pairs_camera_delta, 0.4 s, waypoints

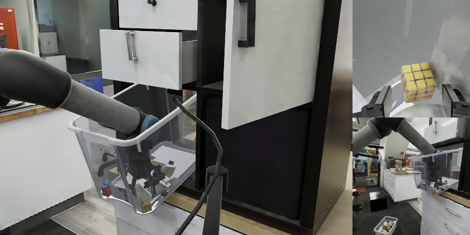R -104 248 1143, 17 89 -42, -98 11 -16, 47. Camera 570, 0 -96 -28

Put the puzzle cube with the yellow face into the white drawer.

position x=+7 y=+12 z=-5 rotation rx=-5.1 ry=+0.5 rz=-1.7 grip=+1
